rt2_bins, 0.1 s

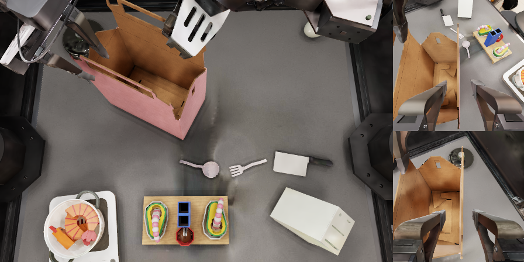R 178 34 288, 29 57 -77, 89 -45 1, 35. L 113 161 273, -29 -57 -77, -88 47 -2, 35. Camera -107 -8 698, 24 1 -97, -1 -100 -1

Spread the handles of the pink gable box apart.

0 128 128 126 128 128 128 80 128 128 128 128 128 128 78
